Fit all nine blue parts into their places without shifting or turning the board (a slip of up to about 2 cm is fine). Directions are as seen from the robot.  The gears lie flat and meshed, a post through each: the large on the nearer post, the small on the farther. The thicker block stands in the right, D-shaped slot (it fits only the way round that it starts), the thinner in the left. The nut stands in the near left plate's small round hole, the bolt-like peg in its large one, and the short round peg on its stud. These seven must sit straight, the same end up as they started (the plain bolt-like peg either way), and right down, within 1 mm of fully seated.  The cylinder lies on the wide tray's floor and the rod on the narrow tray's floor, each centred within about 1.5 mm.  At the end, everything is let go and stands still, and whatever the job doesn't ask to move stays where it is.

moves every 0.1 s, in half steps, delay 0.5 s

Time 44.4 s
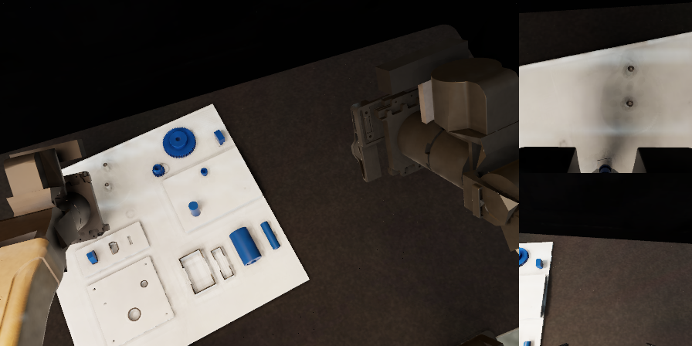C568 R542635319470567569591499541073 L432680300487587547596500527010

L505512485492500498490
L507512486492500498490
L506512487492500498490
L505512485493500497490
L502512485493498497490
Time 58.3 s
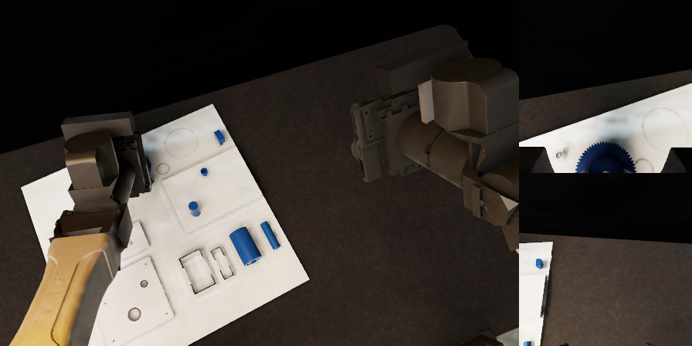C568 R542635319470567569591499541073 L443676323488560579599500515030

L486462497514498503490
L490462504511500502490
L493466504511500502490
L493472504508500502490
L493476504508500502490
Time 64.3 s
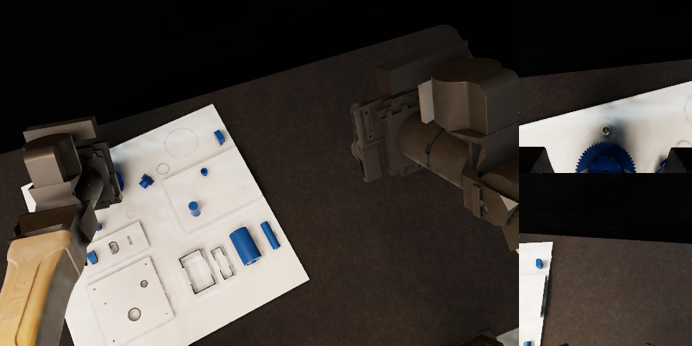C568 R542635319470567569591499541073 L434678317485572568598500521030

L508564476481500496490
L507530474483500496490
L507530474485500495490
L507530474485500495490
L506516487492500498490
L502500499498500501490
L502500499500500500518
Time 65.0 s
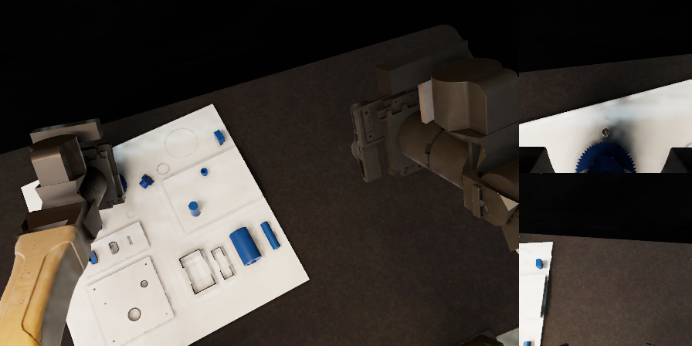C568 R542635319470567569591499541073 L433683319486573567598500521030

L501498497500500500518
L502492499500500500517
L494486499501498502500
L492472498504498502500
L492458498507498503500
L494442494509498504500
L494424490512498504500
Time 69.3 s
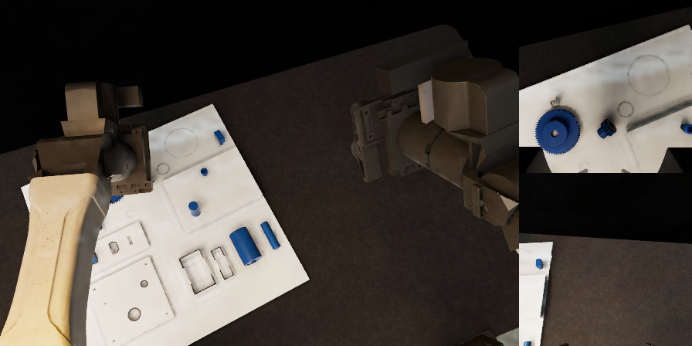C568 R542635319470567569591499541073 L451669313496591542600500510032

L500502496
L501502497
L500502496
L501502497
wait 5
L499500503502508499500
L499500506503516501500
L500500507503528501500
L499500510504538502500
L499502513506546501500
L500502514507552503500
L495504518508556502500
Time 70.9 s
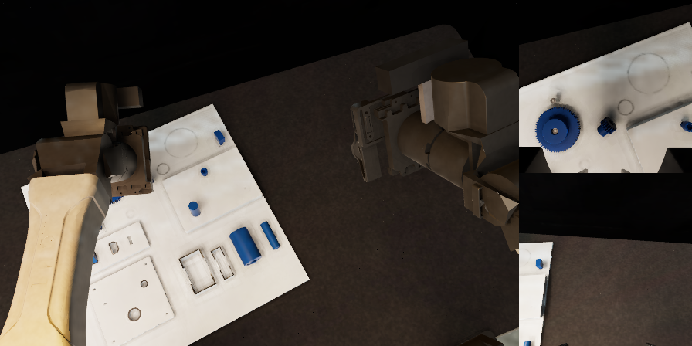C568 R542635319470567569591499541073 L451669313496591541600500509032

L491504520508556502500
L490506521508558502500
L490508521508558502500
L492516517507558503500
L494528513502556503500
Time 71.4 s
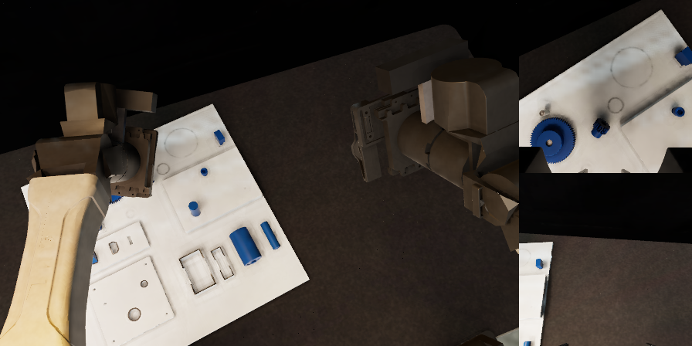C568 R542635319470567569591499541073 L452669313506591542599501484032

L493534512499552503500
L491536513498546501500
L492546510494536499500
L493552507493526497500
L493556504492520498500
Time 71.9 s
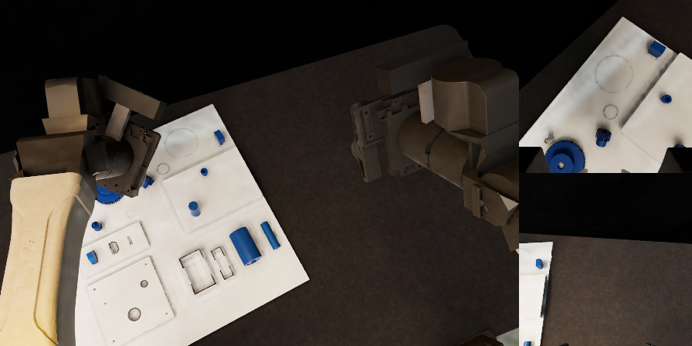C568 R542635319470567569591499541073 L450666316517588545588507454032

L497550502493514497500
L495546503493508497500
L496544505493506497500
L495548503492504495500
L495552503491504496500
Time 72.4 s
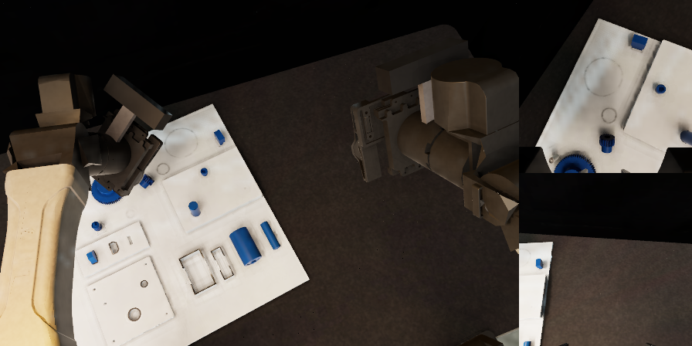C568 R542635319470567569591499541073 L449668318524588541578508438032

L495548503492504495500
L495540503492502495500
L495534503495502496500
L495530503
L495530503
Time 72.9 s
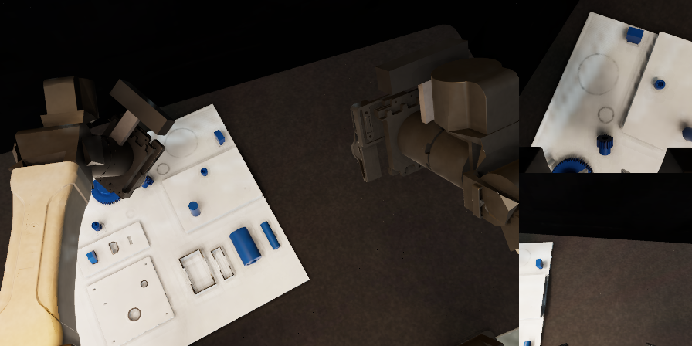C568 R542635319470567569591499541073 L449672317525589539576507435032

L495530503
L495528503
L497520502
L500506504
L502496506
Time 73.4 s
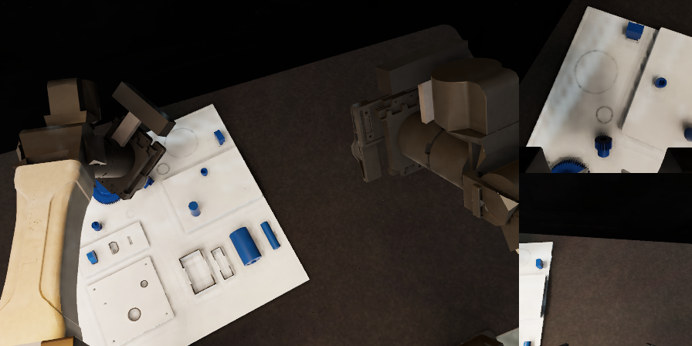C568 R542635319470567569591499541073 L449673317526589537576505435032

L502496506
L500496504
hold
hold
L503510505
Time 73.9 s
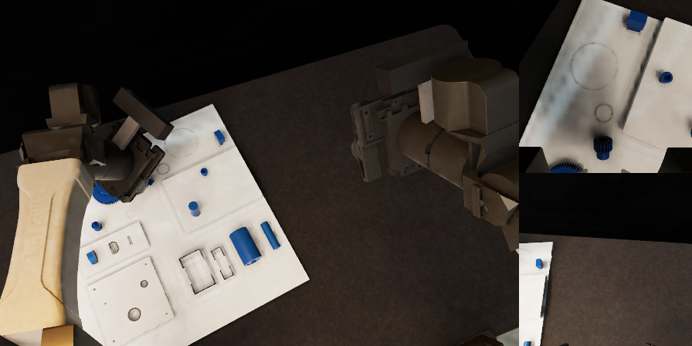C568 R542635319470567569591499541073 L448677317527590535576503435032

L506520510497500499500
L508530509
L509536506493500500500
L509534499492500498500
L509522499
L508516497
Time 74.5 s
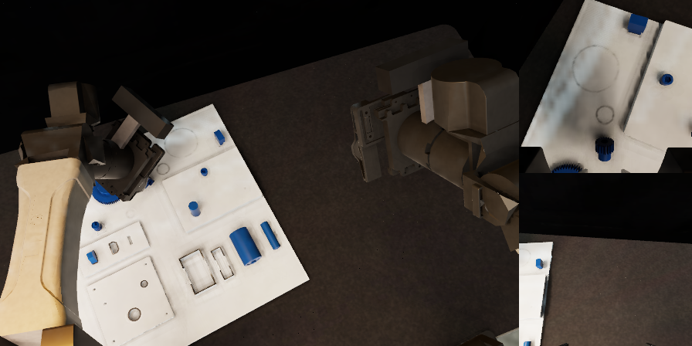C568 R542635319470567569591499541073 L448677318527589536575504434032

L508514497494500499500
L510518496
L510524496494500499500
L509520492493500500500
L510516494494500499500
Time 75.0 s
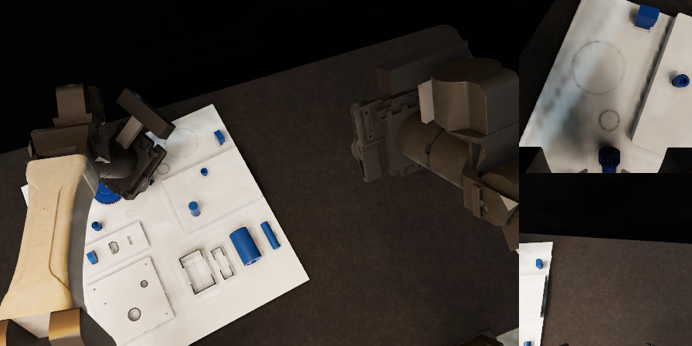C568 R542635319470567569591499541073 L448682320528590534575502434032

L510514494
L510510494
L508508495
L508508495
L508508495
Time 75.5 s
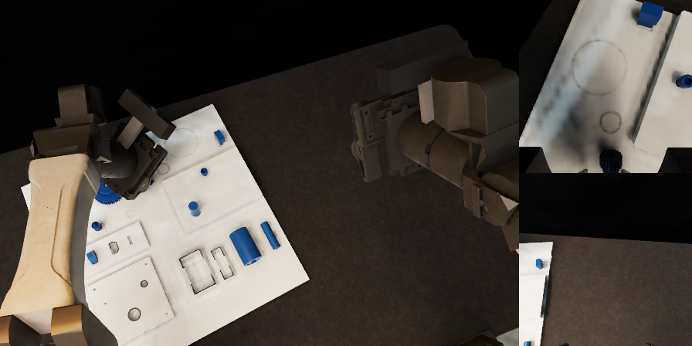C568 R542635319470567569591499541073 L448684320528590533575501434032

L508508495
L506506494
L501506494
L498504494
L498504494
L498504494
L498504494
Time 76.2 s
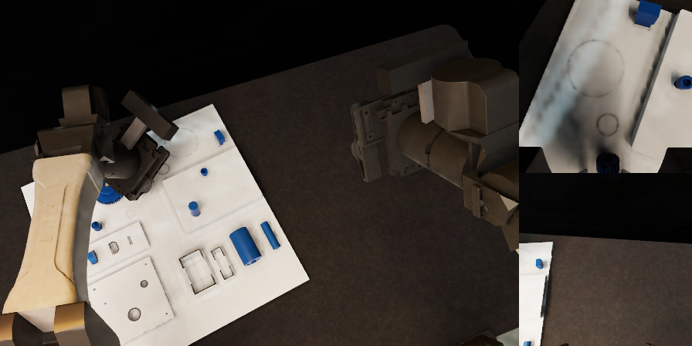C568 R542635319470567569591499541073 L449685320528590533575501434032

L500504496
L498502497
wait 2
L499502498498500501468
L500502500500500500468
L500488500503500501482
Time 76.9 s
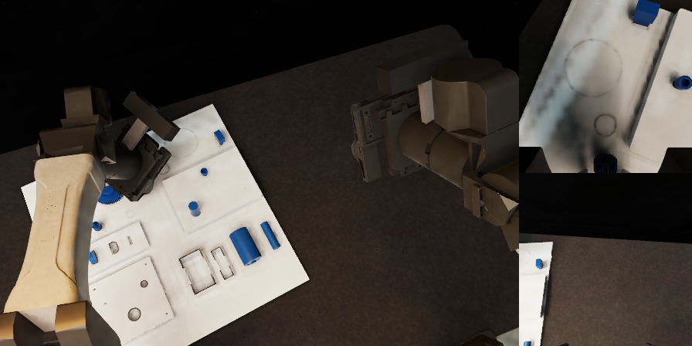C568 R542635319470567569591499541073 L449685320528590532575500434032

L498474501506500501489
L498448504511500502489
L499424503515500502489
L498402501519502504490
L499380506527504504490
L499372498527512504490
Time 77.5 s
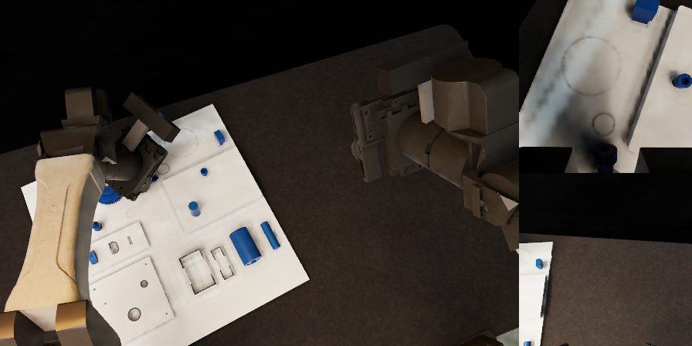C568 R542635319470567569591499541073 L449686319528591531575499434012

L497378488525518505490
L496410467517528504490
L494438449508534505490
L488460434500540504490
L484466427500542504490
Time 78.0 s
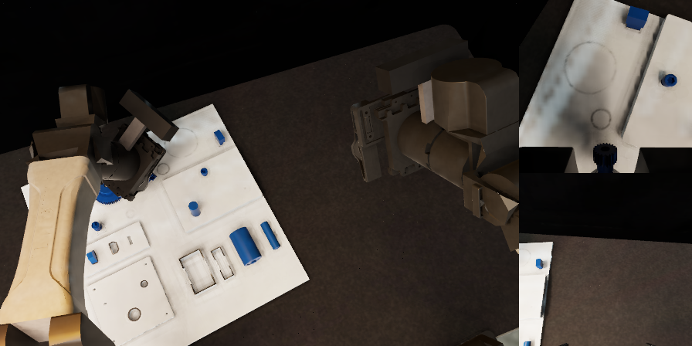C568 R542635319470567569591499541073 L450679318528590534575502434012

L485462424500546504490
L485456424502548503490
L485452431505548504490
L485456429505548504490
L487460428503548505490
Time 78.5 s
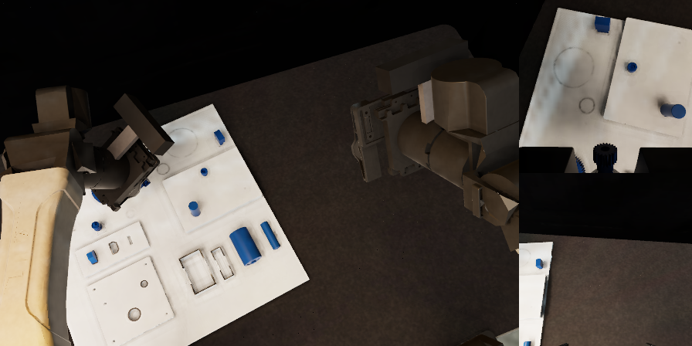C568 R542635319470567569591499541073 L449671309533590529562503421012

L486462426502548503490
L485462429503548505490
L482464428503548505490
L482464428503548505490
L481466429504546507490
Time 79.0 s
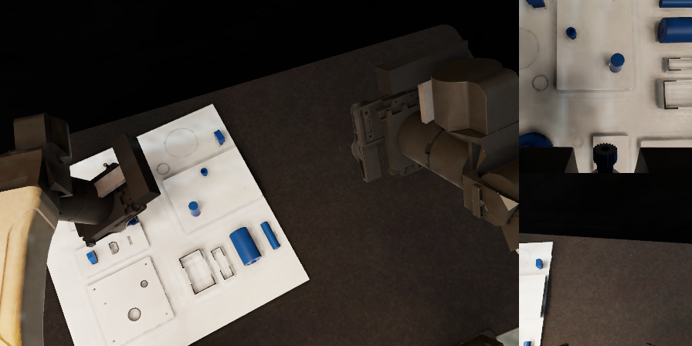C568 R542635319470567569591499541073 L446670293538591514540498408012

L480468439504542507490
L480470446504536507490
L482478461503528508490
L483488470502522506490
L486504483497516507490
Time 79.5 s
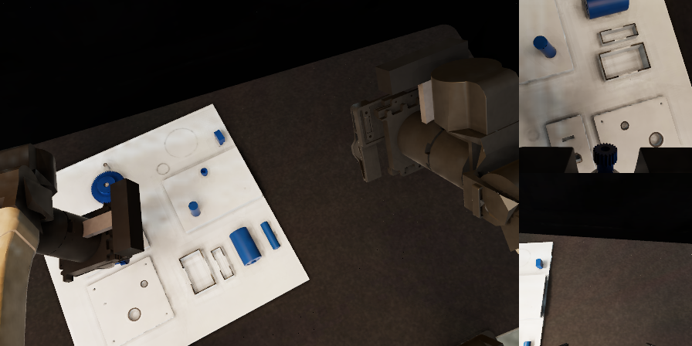C568 R542635319470567569591499541073 L444669279542591500515493401012

L486518490493510504490
L488530496490508504490
L492540498487506501490
L493536500489506502490
L492524503495504503490
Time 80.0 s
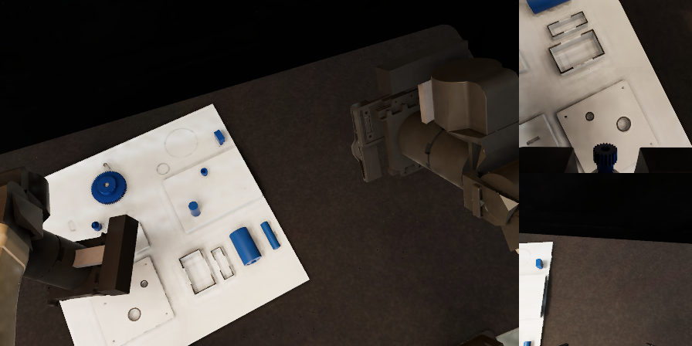C568 R542635319470567569591499541073 L442669271541591489500488401012

L492512505498504504490
L491510508
L491508508499504503490
L489508509
L490508511501504502490
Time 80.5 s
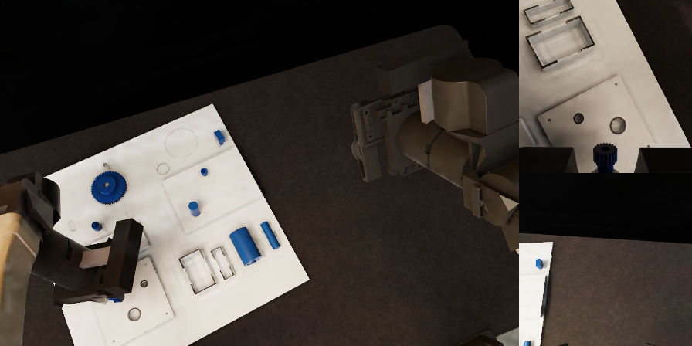C568 R542635319470567569591499541073 L442677269542589480499478402012

L491508513502504503490
L491504513
L491496515505504504490
L489492516508504505490
L489492516508504505490
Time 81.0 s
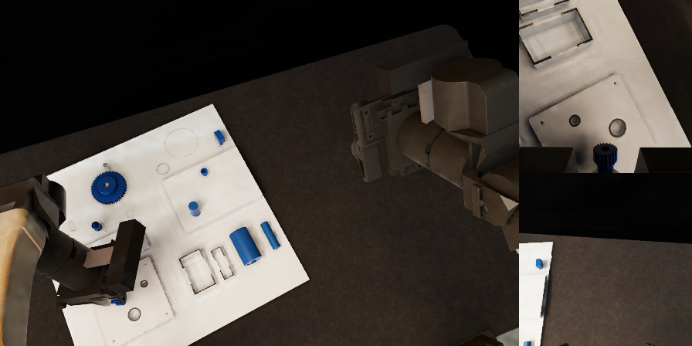C568 R542635319470567569591499541073 L442680268543587476498474403012

L489490516508504505490
L489490516508504505490
L491492513508502505490
L495494508
L496496505
L499496506
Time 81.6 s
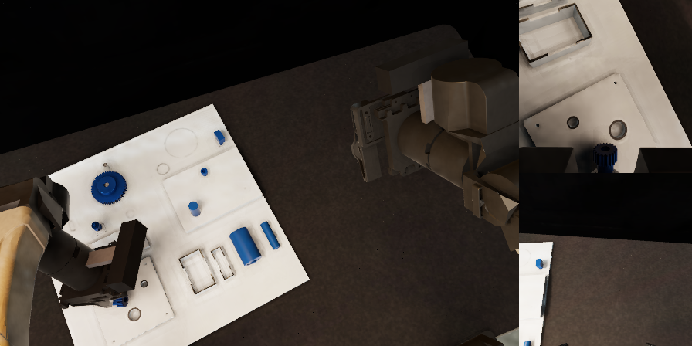C568 R542635319470567569591499541073 L442682268543587474498472404012

L499496506
L499496506
L499496503
L498496501
L500496500
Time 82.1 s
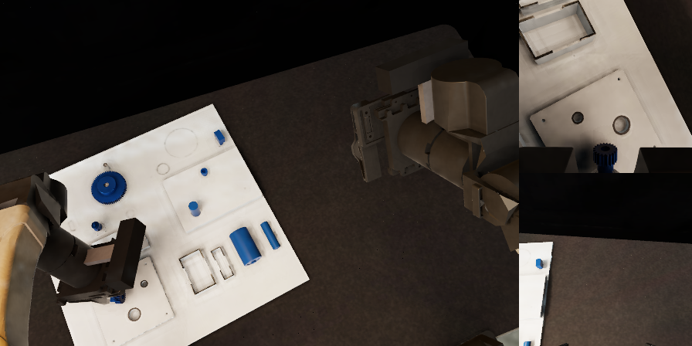C568 R542635319470567569591499541073 L441681269541588475498474403012

L500496500
L502496499
L502496499
L502496499
hold
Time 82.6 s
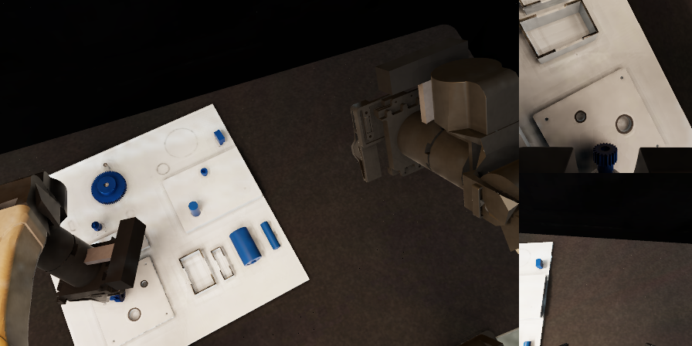C568 R542635319470567569591499541073 L440682270541588476498475403012

hold
hold
hold
hold
hold
L501504497497500499490
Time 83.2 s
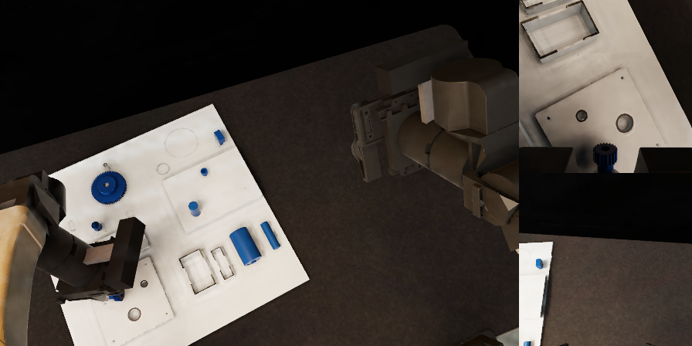C568 R542635319470567569591499541073 L440681270541588477498476403011

L501508497
L502510496494500499490
L502514496493500497490
L502516496492500498490
L502520496492500498490
L501520494492500498490
L502520496492502498490
L502520496492502498490
L502520496492502498490
L502520496492500498490
L502520496492500498490
L502516496493500497490
L502506499
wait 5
L499500498
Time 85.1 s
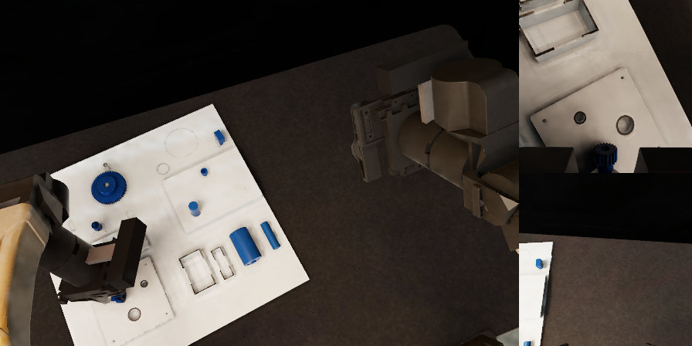C568 R542635319470567569591499541073 L441683270541587475497473404011

L496498498
L496496498501500502519
L496494498501500502519
L497488499504500502518
L499486513513498501500
L496472517519498504500
L496454517525498505500
L498434515529496508500
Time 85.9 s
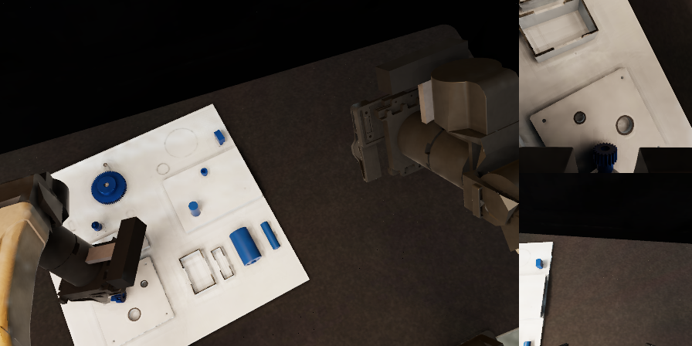C568 R542635319470567569591499541073 L441682268541586471497469405030

L499418513531494508500
L501428509524488508500
L503444505516482506500
L506468501505472504500
L506478501499466503500
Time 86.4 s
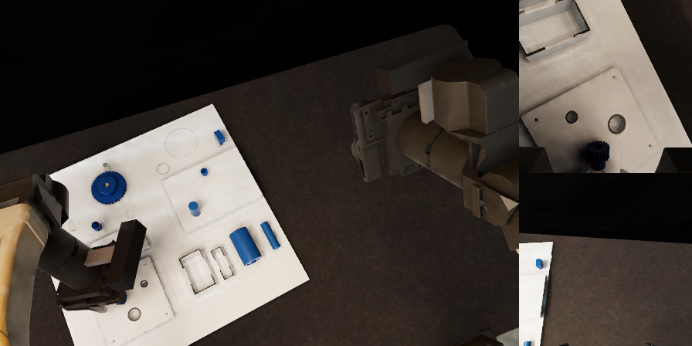C568 R542635319470567569591499541073 L440680268540588475497473404030

L507478503497458502500
L506478506495452503500
L506480510495448503500
L505482511493446504500
L505488511490446504500
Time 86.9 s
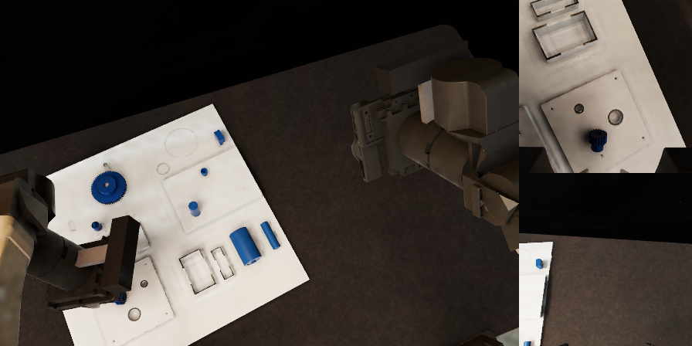C568 R542635319470567569591499541073 L440672269538591483507478403030

L503490512489444502500
L503492512489444502500
L505490511489444502500
L505488511490444504500
L503488512490442504500
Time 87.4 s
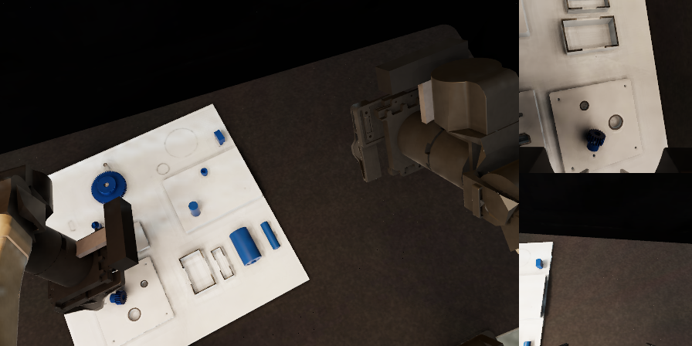C568 R542635319470567569591499541073 L441671268539591486531472409030

L501488513490442504500
L499490513489442502500
L499490513489442502500
L499490513489442502500
L500490512490442504500
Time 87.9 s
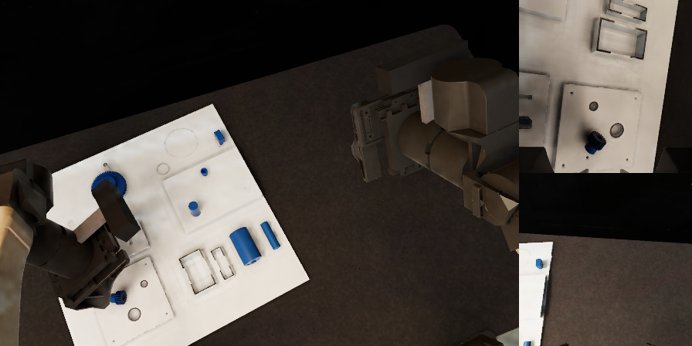C568 R542635319470567569591499541073 L443671268541591488559464428030

L500490512490442504500
L499490513490442504500
L500490512489442502500
L500492512488442500500
L500492512488442500500
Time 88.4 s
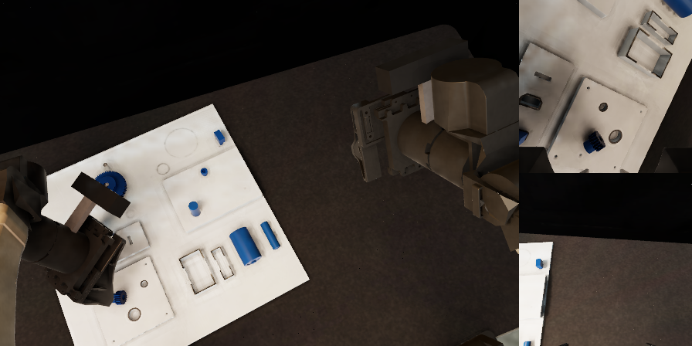C568 R542635319470567569591499541073 L443671269541591491579459454030

L500492512488442500500
L500492512488442500500
L502492511487442499500
L502494511486442497500
L503496508485442495500
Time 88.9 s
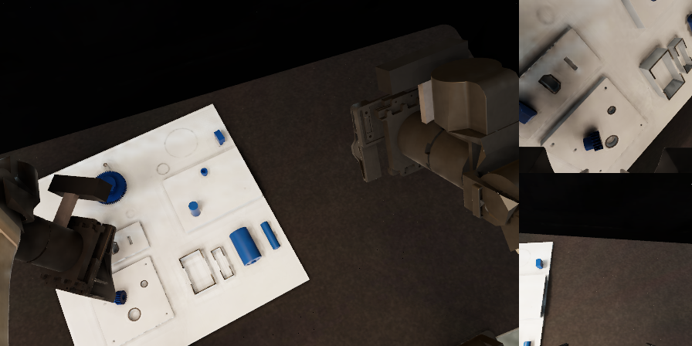C568 R542635319470567569591499541073 L444671269541591494589459481030

L502496506485444495500
L503498505485444495500
L503498505484444494500
L503496505484442494500
L503494508485442495500
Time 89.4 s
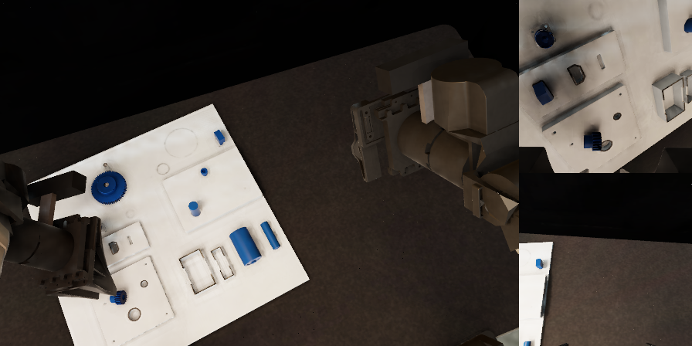C568 R542635319470567569591499541073 L444670270541591498590460518030

L502494506485442495500
L503492508486444497500
L503488508488444496500
L501484509489444498500
L499480510497458499500
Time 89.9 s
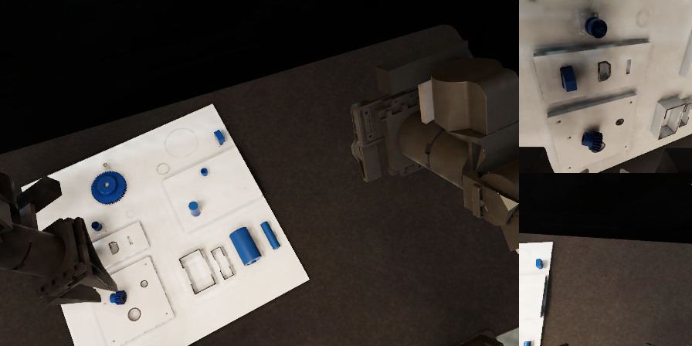C568 R542635319470567569591499541073 L444671270543590500578462549030

L498476511503472501500
L498472511508482502500
L496470509511488502500
L496470509511492502500
L497472507511492502500
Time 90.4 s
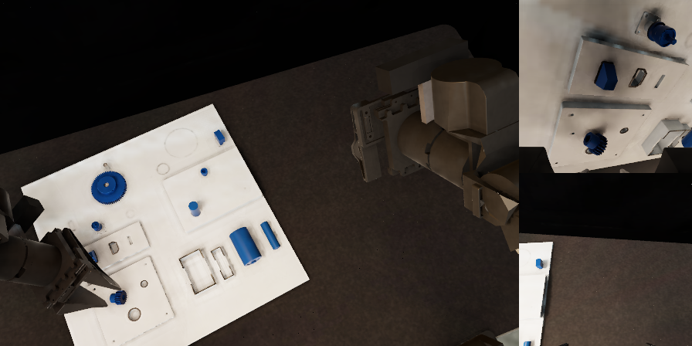C568 R542635319470567569591499541073 L445674270545589500559470575030

L496476505510494501500
L497486502507496500500
hold
hold
L502504499
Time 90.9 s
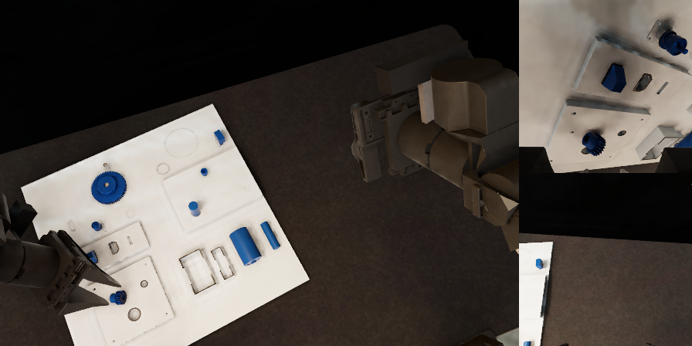C568 R542635319470567569591499541073 L445672271544590504555470578030

hold
L502502499493486500500
L503502501487472499500
L503502501483460496500
L499496503485454498500
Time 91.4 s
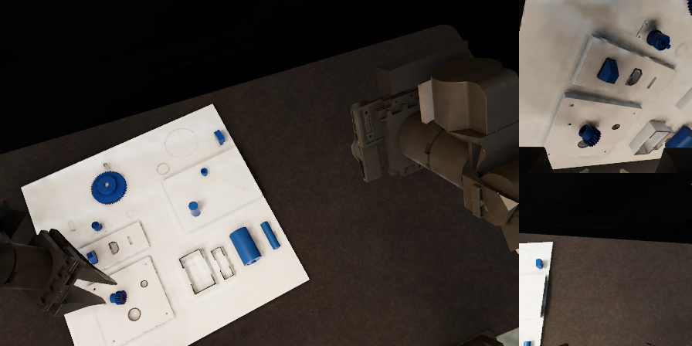C568 R542635319470567569591499541073 L445670271544589507553467578030

L498494504485452498500
L497492507485450498500
L497494507485452498500
L499494506485454498500
L500496504486460500500
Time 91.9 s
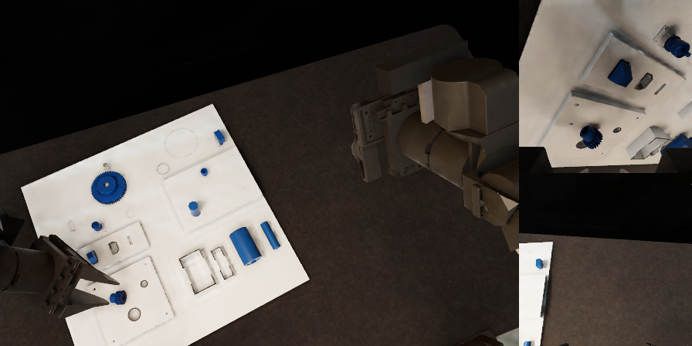C568 R542635319470567569591499541073 L446671270545589507540473587030

L499496503487464499500
L499504503489472498500
L497510502489480498500
L497508502493488500500
L497512502494494499500
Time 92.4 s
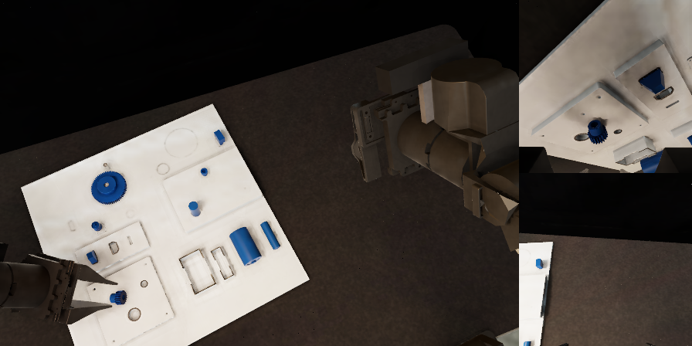C568 R542635319470567569591499541073 L446671270544589509516482597030

L498518501493496497500
L497522499492498495500
L499526498491498496500
L499524498491498496500
L499520498493500497500
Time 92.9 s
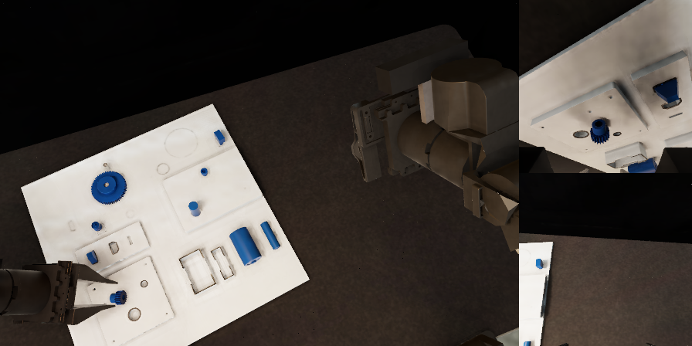C568 R542635319470567569591499541073 L446671270544589510501488599030

L499518498493500497500
L498516497493500497500
L499516498493500497500
L499516498
L497514499
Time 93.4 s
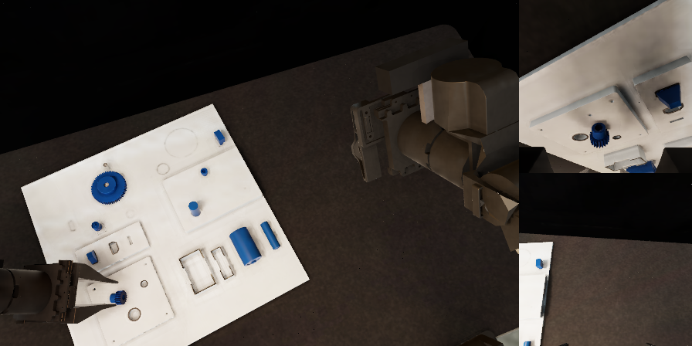C568 R542635319470567569591499541073 L446672270544589509500489599030

L496506500
L497500502
L497498502
L497498502
L497498502
L497498502
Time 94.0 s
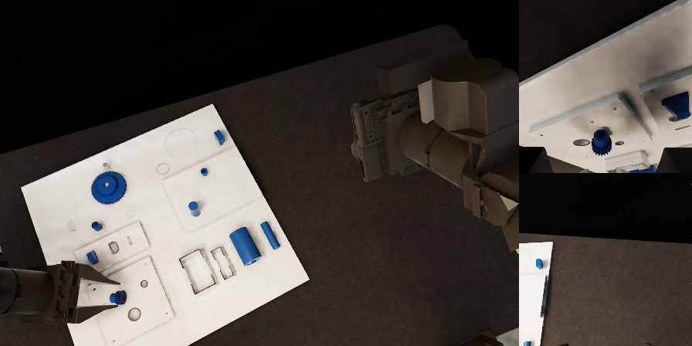C568 R542635319470567569591499541073 L446675270546589507500492600030

hold
hold
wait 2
L496510498496500498500
L492520495492498495500
L491528494490496495500
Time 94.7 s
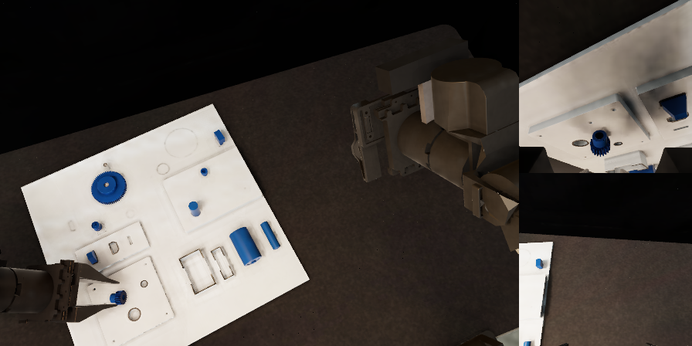C568 R542635319470567569591499541073 L446674270545589508500492600030

L492528491488496493500
L496524493490498495500
L498514497493498497500
L501512497495500496500
L502512496495500496500
L502510496495500496500
L504512495495500496500
L502512496495500496500
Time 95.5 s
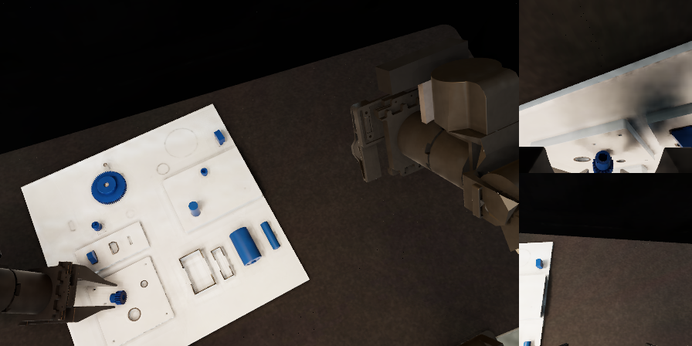C568 R542635319470567569591499541073 L444680270548588503497497600030

L502510496
L502506496
L503502498
hold
hold
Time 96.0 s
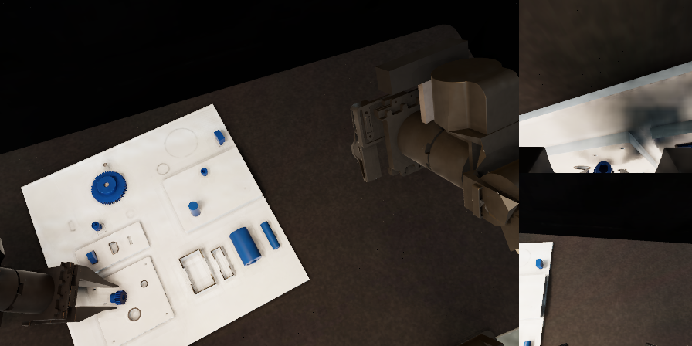C568 R542635319470567569591499541073 L444682270549587502497500600030

L503502498
L504504500497502499500
L504504500
L503504498
L503500498
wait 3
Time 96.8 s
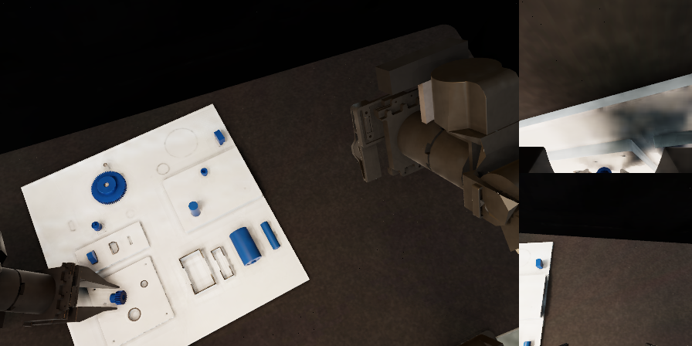C568 R542635319470567569591499541073 L444683270550587501497501600030

hold
hold
L500500500500500500470
L498500501500500500470
L498490501504500502484
L500480500505500504488
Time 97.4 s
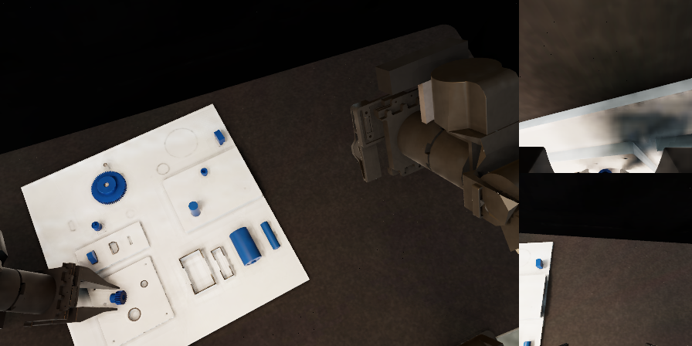C568 R542635319470567569591499541073 L444683270550587500497502600030

L500460500513500509488
L500440500518500513488
L498420501525500517490
L499412498528500518490
L500426500526502519490
